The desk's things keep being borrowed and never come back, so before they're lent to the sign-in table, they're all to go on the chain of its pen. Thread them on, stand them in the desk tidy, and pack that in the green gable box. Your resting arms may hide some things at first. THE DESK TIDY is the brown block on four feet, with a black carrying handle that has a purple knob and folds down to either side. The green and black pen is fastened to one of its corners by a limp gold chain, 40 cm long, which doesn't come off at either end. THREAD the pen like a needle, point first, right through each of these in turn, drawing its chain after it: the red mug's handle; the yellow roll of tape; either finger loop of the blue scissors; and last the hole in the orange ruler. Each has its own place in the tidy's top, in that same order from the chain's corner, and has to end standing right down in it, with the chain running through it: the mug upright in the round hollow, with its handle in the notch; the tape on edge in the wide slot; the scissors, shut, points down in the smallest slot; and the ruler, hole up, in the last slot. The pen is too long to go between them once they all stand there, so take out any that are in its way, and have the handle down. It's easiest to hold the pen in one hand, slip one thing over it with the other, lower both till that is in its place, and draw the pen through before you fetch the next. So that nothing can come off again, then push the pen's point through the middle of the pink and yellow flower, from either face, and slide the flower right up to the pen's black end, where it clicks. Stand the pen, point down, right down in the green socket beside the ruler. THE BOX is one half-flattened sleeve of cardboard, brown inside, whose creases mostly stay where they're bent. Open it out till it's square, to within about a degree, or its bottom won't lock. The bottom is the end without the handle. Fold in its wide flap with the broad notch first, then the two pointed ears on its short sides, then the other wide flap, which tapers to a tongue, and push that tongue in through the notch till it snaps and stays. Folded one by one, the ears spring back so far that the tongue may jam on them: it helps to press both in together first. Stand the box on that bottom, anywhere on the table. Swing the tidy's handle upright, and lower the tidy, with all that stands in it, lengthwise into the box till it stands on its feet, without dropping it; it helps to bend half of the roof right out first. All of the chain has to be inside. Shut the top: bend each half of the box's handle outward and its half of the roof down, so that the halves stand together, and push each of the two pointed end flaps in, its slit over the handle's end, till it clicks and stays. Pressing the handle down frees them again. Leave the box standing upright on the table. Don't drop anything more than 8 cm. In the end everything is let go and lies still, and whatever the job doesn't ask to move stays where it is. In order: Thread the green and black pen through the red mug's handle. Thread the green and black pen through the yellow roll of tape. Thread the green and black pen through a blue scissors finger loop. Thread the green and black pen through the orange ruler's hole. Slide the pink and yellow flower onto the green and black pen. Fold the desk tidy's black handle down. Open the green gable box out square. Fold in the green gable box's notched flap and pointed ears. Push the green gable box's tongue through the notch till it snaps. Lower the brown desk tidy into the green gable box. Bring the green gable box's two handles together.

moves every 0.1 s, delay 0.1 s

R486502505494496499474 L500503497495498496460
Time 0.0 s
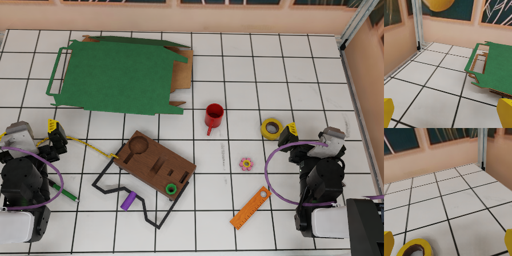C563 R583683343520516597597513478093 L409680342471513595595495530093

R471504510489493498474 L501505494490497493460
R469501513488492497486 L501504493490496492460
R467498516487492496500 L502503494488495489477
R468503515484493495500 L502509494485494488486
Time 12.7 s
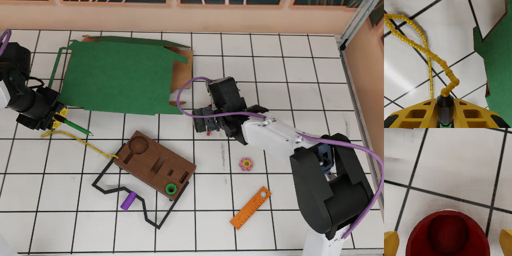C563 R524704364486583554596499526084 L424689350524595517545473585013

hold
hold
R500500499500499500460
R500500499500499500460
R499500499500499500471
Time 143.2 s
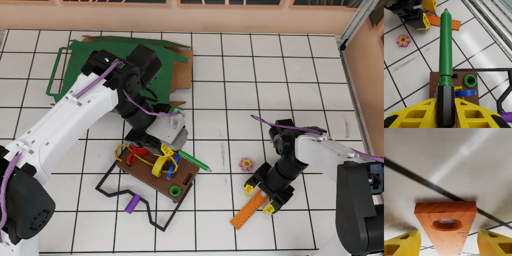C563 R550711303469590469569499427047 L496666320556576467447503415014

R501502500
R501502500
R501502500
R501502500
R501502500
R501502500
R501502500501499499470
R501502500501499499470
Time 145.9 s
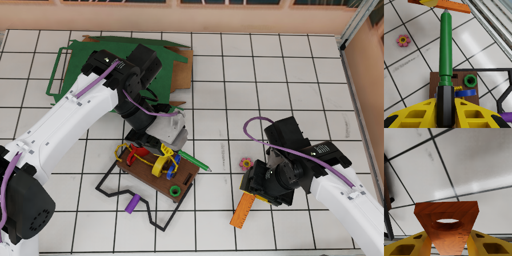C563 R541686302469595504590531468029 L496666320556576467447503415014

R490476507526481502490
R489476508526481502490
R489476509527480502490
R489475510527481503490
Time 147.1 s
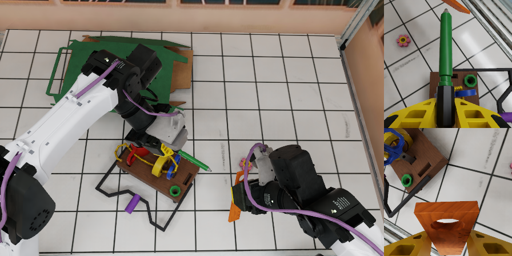C563 R532676301452580536586535536029 L496666320556576467447503415014

R483469511531480505490
R481468510531479506490
R479468508532478507490
R479468508532478507490
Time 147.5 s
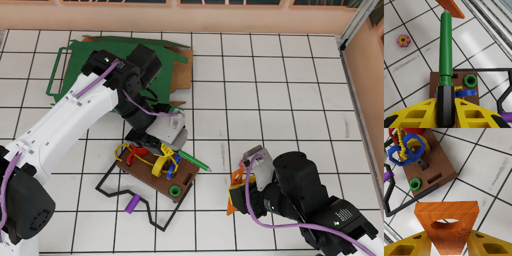C563 R529675302445572543579527555029 L496666320556576467447503415014

R479467507532478508490
R479467507533478508490
R479469507533478508490
R481475508530481508490
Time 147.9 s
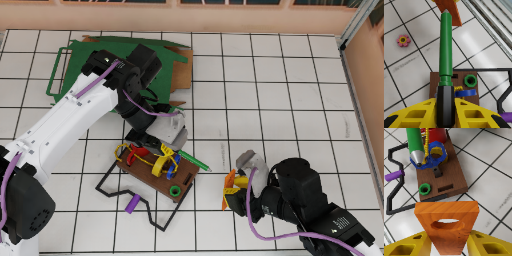C563 R525674302435562544566517573029 L496666320556576467447503415014

R483479508526485507490
R486481509522489507490
R489478509519492507490
R490478510516494506490
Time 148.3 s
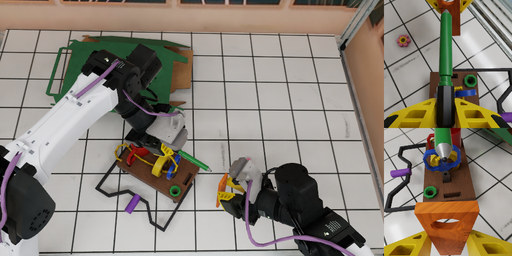C563 R522677302428555543556508582029 L496666320556576467447503415014

R491479509514495506490
R491482509513496505490
R492484508512497505490
R492484509511497505490
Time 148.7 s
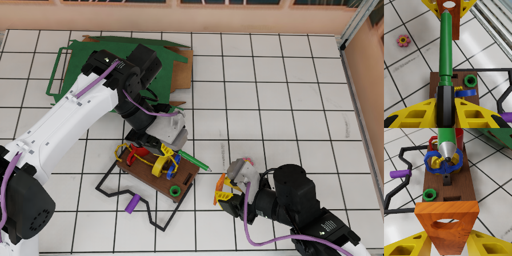C563 R521678303427553544554506584029 L496666320556576467447503415014

R493482509511498505490
R493479508511498505490
R494477507511498505490
R494476507511498505490
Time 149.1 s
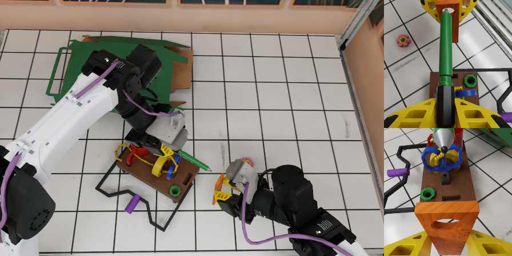C563 R521680303427552544554506584029 L496666320556576467447503415014

R494477507510498504490
R494478506510498504490
R495480505509498504490
R496482505508498503490
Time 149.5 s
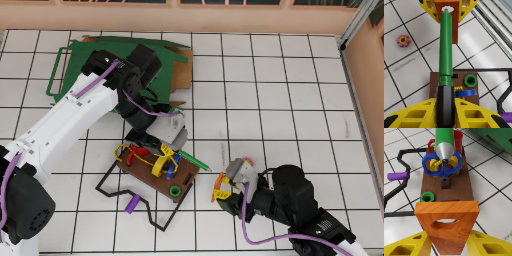C563 R520679304426550545554504584029 L496666320556576467447503415014

R497486503506499502490
R498490502503499501490
R499492501
R499494501
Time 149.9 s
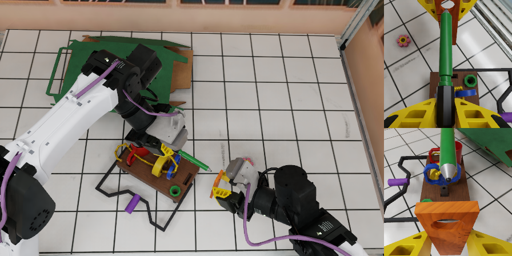C563 R520676305425546547553500585029 L496666320556576467447503415014

R499495501
R500497500
hold
hold
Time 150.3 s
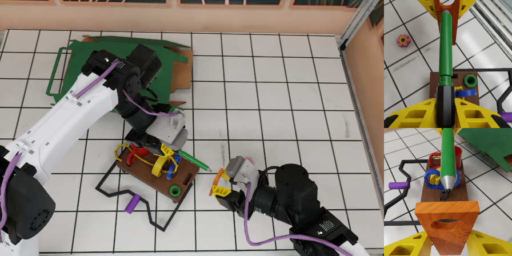C563 R519674305424545547552499585029 L496666320556576467447503415014

R501503499
R501503499
R501503499
R501503499
R501503499
R501503500
R501502500
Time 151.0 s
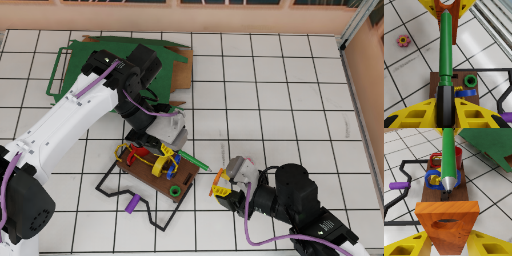C563 R519674305424545547552499585029 L496666320556576467447503415014

hold
hold
hold
hold
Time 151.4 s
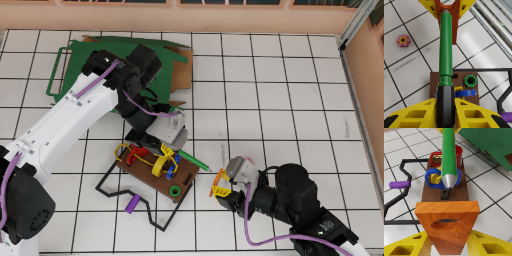C563 R519674305424545547552500585029 L496666320556576467447503415014

R498499500500501501490 L499500499502500501490
R496498501500502502490 L498500499503500502490
R494498503 L498500499503500502490
R492498506 L497500498502500503490
R492497509501503502490 L497501498502500503490
R492495512502503502490 L496501498501500503490
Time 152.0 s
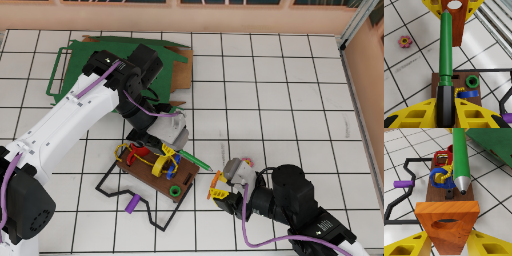C563 R518675304423546545551501586029 L497666320557576468447504416014

R493491511503503503490 L496501499501500503490
R492489512503503503490 L496500499
R491490512503503503490 L497499498
R492491511503503503490 L497499498
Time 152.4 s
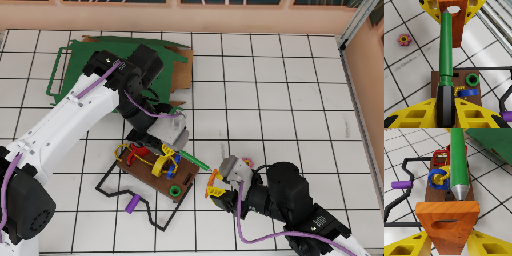C563 R517676305424547544551501586029 L497667321556577469446504416014

R494492509503504503490 L498498498
R496490509504504503490 L499497497
R496490509504503503490 L500497497
R496489509504503503490 L500497497
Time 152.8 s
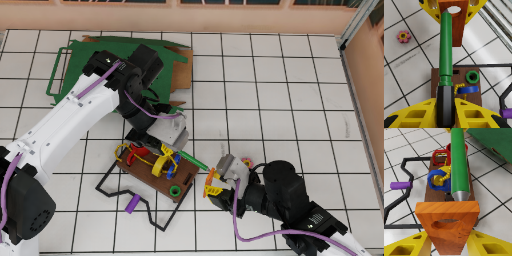C563 R515676306424548544551502586029 L496667321554578469446504416014

R496490508504503503490 L500497497
R496489508504503503490 L500497496
R497488508505502504490 L500496496
R497488507505501504490 L501496496
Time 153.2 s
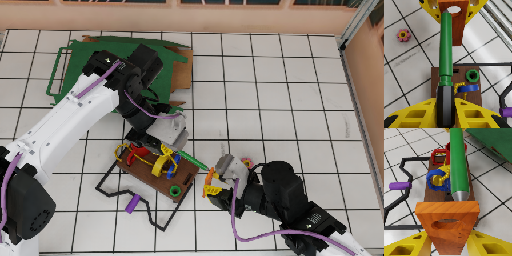C563 R515676306425548545552502585029 L496668321554579470446504416014

R498490506504501503490 L501497496
R500496502 L502498497
R502505498
R502506498 L500501502
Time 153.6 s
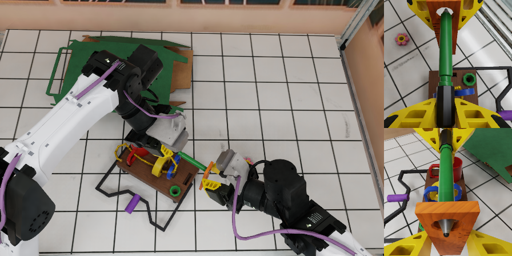C563 R514672308423542548553500585029 L496666320555577468446503416014

R502506498 L500501502
R502506498 L500501502
R502506498 L500501502
R502506498
R502506498 L500501502
R502506497
R502506497
R501506497
R501505498 L499501502
R501504498 L500501502
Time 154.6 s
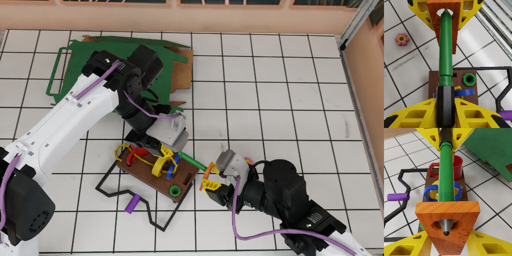C563 R514673308423543548553500585029 L496666320555577468446503416014

R501503499
R501502499
hold
hold
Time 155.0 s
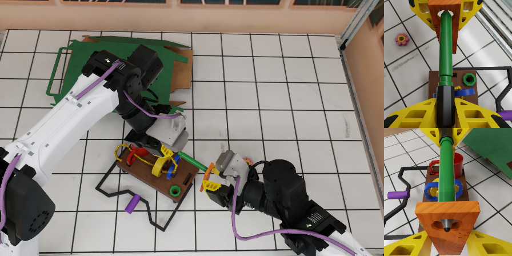C563 R514673308424544547553500585029 L496666320555577468446503416014

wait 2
R494500503
R488499507 L500501501
R483498512 L500502501500500499490
R479493515502499502490
R476487516504498503490 L505498497497500495490
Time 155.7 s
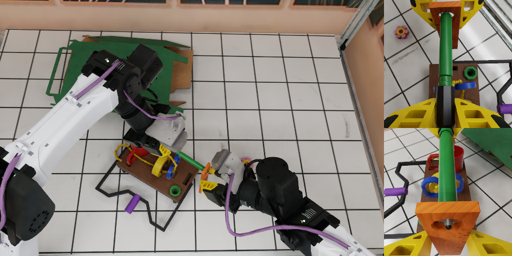C563 R513677309426548546554502584029 L494668321552581471447504415014

R476483516505498504490 L509495493496501493490
R477480513506498505490 L512494490495502492490
R481484511507498506490 L513496489495503492490
R488494507504499504490 L507501494497502495490
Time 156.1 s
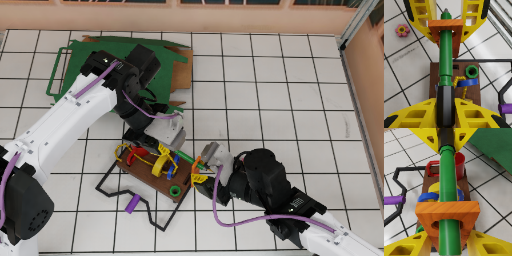C563 R508675313425548545552502585029 L495668321553579470447504415014

R491500506503499503490 L502505498498501497490
R493504503 L500507499
R494506502 L499509499
R496506500 L498507499
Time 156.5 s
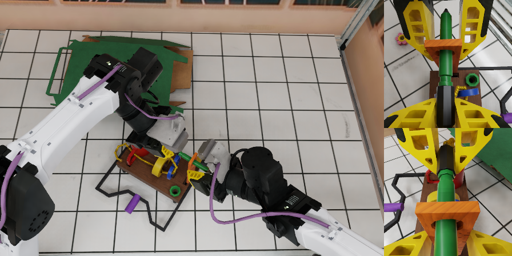C563 R506675314424545546552501585029 L497669320556576468447504415014

R497507499 L497508500
R497508499 L496508501
R497507499 L496507501
R497506499 L496505501
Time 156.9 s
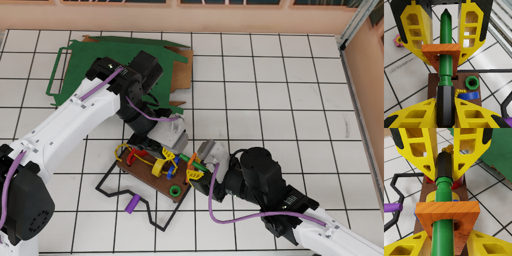C563 R506676315424545546552501585029 L497671320557575466447503415014

R497504498 L495503501
R497504498 L495504501502500502490
R498504498 L495504501502500503490
R498504498 L495503501502500503490
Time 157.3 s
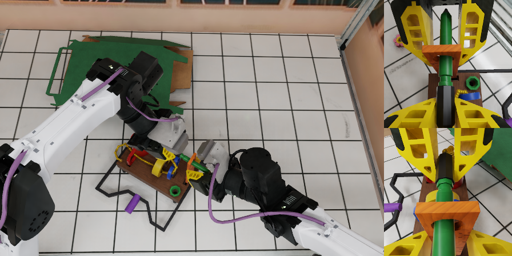C563 R505676315423544546552501585029 L497671320558575466447503415014

R498503499 L495501502502500502490
R498501500 L495501502502500502490
L496501501
L496501501
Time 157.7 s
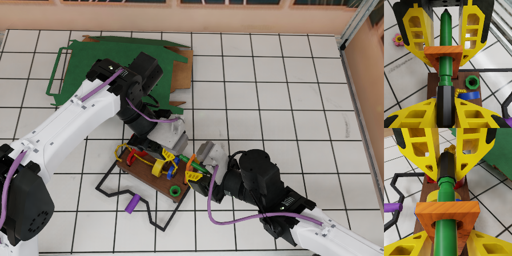C563 R505677314423543546552500586029 L497672320557575467447503415014

L497502501
L498502501
L498502501
hold
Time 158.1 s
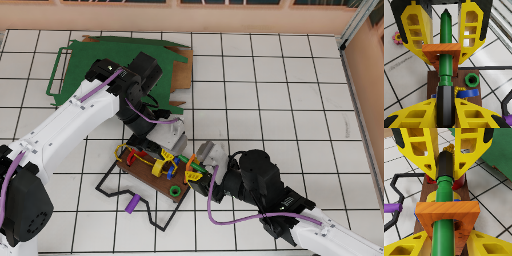C563 R505677314423543546552500586029 L496672320556576468446504416014

hold
R500501499499500499490
R499501499499500498490 L500501500
R499502499 L500502500
R499504499 L501503500
R500504500 L501504500
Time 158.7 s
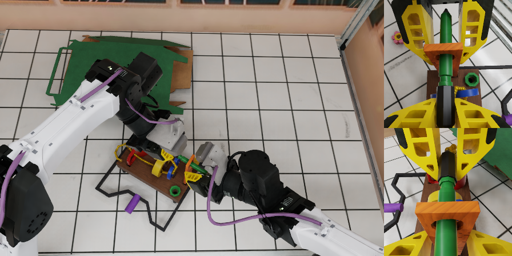C563 R504677314422543546551500586029 L496672320556576467446504416014

R501504500 L501504501
R501504500 L501505502
R501505500 L501505502
R501506500 L501505502
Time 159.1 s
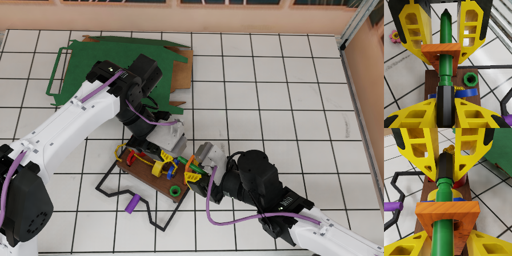C563 R504678314423544546551501586029 L496673319556576467446503416014

R500506500 L501505502
R500506499 L501504502
R500504499 L501502502
R500502499 L501501501
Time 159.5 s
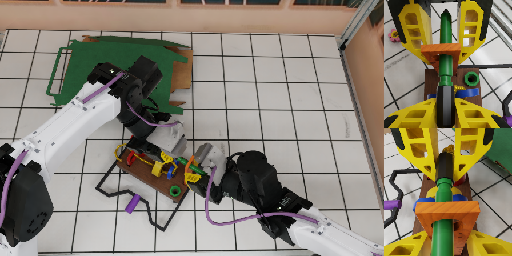C563 R504679314423545546551501586029 L496674319556576467446503416014

L501501501
L502501501
L501500502
L501500502
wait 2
R500505500 L501504501
R500508500 L501507501
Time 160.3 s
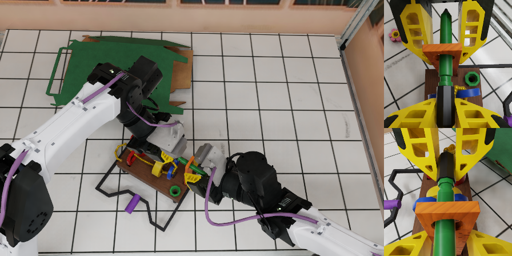C563 R504680314423545546552500586029 L496675320556576467446504416014

R500509500 L500509501499499499490
R500508500 L500510500
R500508500 L500510501
R500509500 L501509501
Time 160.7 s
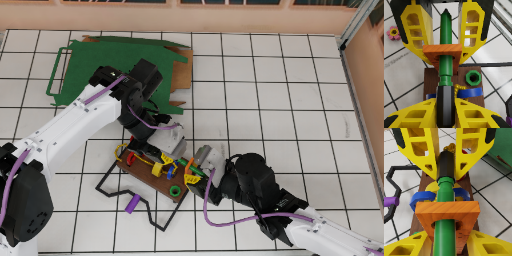C563 R504683314423545546552500586029 L496677320556576467446504416014

R500506500 L501506501
R500503500 L500504500
R501502500 L500502500
R501502500
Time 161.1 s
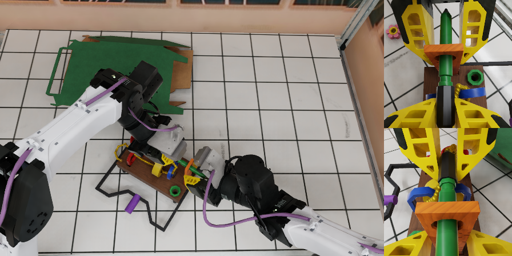C563 R504684314423544546552500586029 L496679320556576468446504416014

R501502500
R501502500
R501502500
hold
R501502500
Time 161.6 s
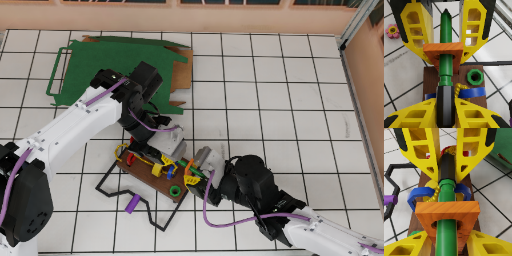C563 R504684314423544546552500586029 L496679320556576468446504416014

hold
hold
hold
hold
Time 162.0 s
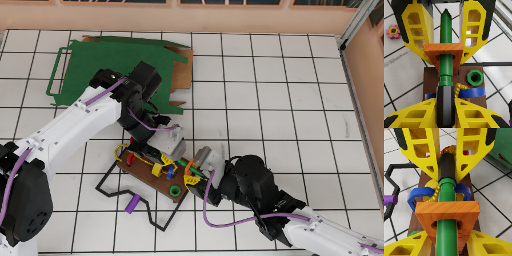C563 R504684314423544546552500586029 L496679320557576468446504416014

hold
hold
R500502500499500499514
R500502500499500499510
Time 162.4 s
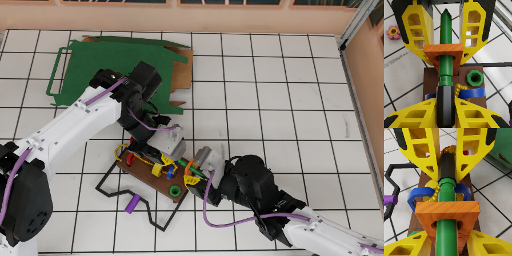C563 R504684314423544546552500586030 L496679320557575467446504416014

R500501500499500500507
R500496500
R499494500
R499494500
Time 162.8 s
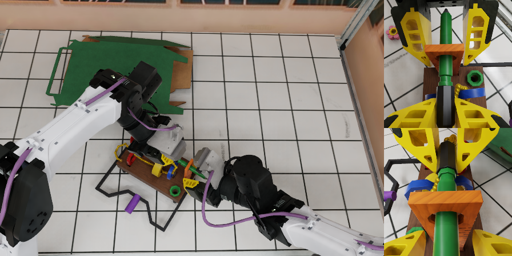C563 R504686314424546545552501586039 L496679320557575467446504416014

R505491497501500500500
R509488495
R510488494
R510490494497500494500
R510493494493500488500
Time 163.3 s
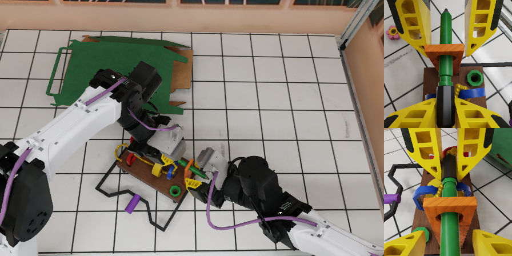C563 R506682313424545546552500585039 L496679320557575467446504416014

R508489495490500483500
R506480498492500481500
R506486498494500485500
R507497495496500489500
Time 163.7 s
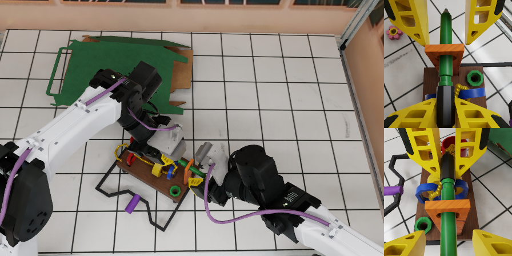C563 R508678312430558542552502585039 L496679320557575467446504416014

R507504494497500492500
R503499497500500496500
R500493501503499498500
R498490502504499499500
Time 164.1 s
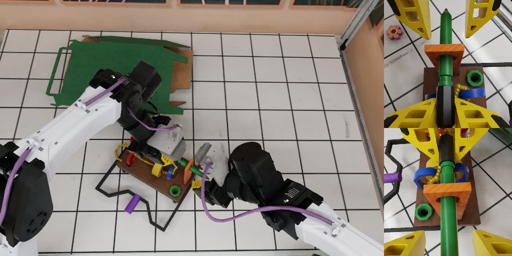C563 R510681310435566538553503585039 L496679320557575467446504416014

R497490503504499500500
R497489503503499501500
R498492503
R499495502
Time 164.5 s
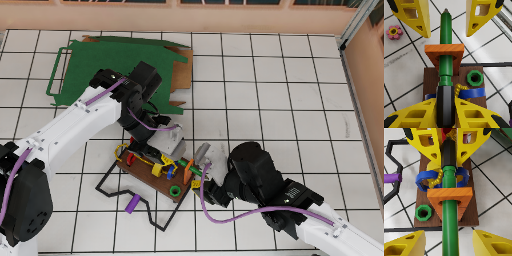C563 R510680310436566539552501585039 L496679320557575467446504416014

hold
hold
hold
R500500501500501501460
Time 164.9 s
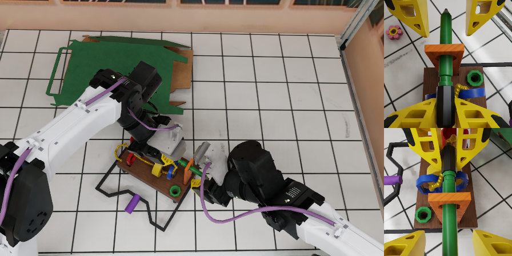C563 R509678311435565540552500585039 L496679320557575467446504416014

R500501501501501501460
R500501501501501501484
R500501501501501502490
R500501501501501502490
